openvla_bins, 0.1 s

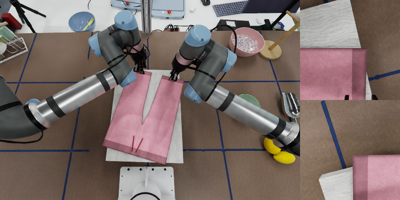R 119 -129 778, -16 30 94, -28 90 -33, 38. L -37 -169 793, 17 38 91, 27 -91 33, 38. Camera 797, 0 -34 -94

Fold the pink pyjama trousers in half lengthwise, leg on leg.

128 128 128 128 128 128 111 128 128 129 128 128 128 110
